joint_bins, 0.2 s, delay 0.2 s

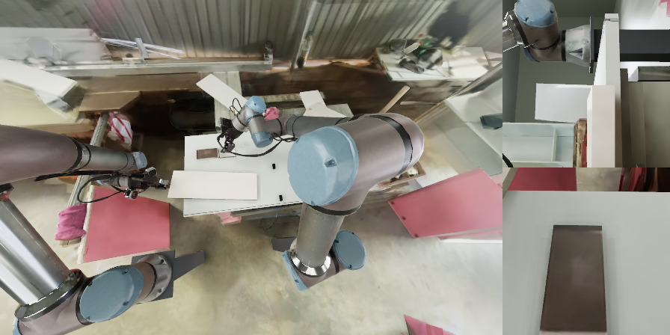R joints 102 -61 106 -142 -58 103, 546 39 71, 0 53 -85, 100 1 1, 87. L joints 100 -44 110 -65 -156 91, 370 303 26, -24 -97 1, 0 -1 -100, 48. Camera 73 4 781, 41 -13 -90, -15 -99 8

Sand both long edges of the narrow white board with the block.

127 126 130 128 128 127 255 128 128 128 128 128 128 139
